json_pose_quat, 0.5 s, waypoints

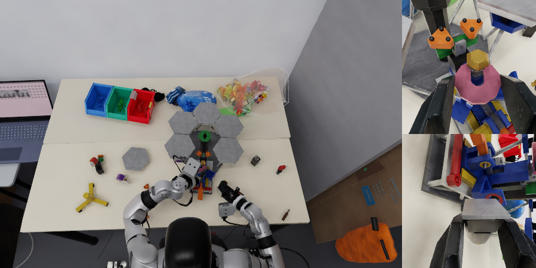R 274 -122 86, 67 61 -41, 50 3 87, 28. L 347 -33 136, 69 -50 -53, -57 -82 3, 42. Camera -16 -21 1102, 47 -2 -88, -1 -100 1
{"right": {"position": [0.274, -0.122, 0.086], "rotation": [0.139, 0.455, 0.705, 0.525], "gripper": 0.028}, "left": {"position": [0.347, -0.033, 0.136], "rotation": [0.158, 0.836, -0.254, 0.460], "gripper": 0.042}}

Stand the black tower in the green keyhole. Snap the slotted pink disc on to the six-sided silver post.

{"right": {"rotation": [0.138, 0.457, 0.705, 0.525], "gripper": 0.000}, "left": {"position": [0.352, -0.037, 0.137], "rotation": [0.156, 0.833, -0.258, 0.463], "gripper": 0.000}}
